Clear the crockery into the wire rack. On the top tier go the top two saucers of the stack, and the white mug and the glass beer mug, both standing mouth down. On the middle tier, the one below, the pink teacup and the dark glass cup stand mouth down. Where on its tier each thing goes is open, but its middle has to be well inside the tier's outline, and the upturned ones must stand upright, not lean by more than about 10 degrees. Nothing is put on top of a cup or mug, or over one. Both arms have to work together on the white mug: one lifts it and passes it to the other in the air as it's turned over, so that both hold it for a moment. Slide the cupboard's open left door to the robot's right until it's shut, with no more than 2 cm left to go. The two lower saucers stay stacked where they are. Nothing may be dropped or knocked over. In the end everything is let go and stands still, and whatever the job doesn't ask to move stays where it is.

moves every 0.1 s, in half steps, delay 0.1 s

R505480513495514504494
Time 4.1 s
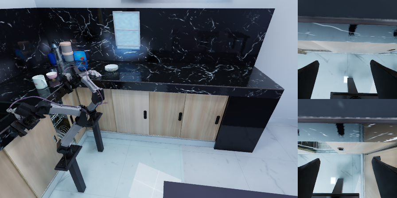C531 R308676584418556508509499600087 L295677445418557506506498600087

R509462527487530506494
R512442536484540510500
R511424539484544516500
R515422537483546518493
R517426537481548519493
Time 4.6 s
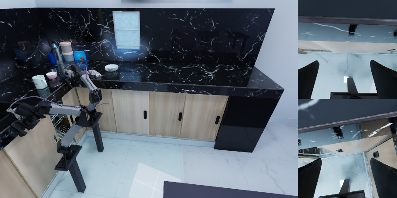C531 R310670590419555520528507596080 L295677445418557506506498600087

R517428537481548519500
R515430537481548519500
R515432539481548519492
R518432540482548521492
R521434544482548523500
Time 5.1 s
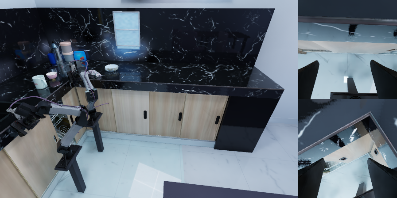C531 R314659598422550538554522581070 L295677445418557506506498600087

R521436544482548523500
R520438542483546525493
R521438544483546525493
R524440547483548525500
R527442548485548524500
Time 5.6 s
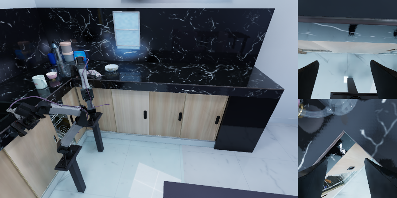C531 R318649607431546555572538558062 L295677445418557506506498600087

R529446549486548526494
R534446550487548525493
R536448549488548527500
R538450548490548527500
R540452550490548527494
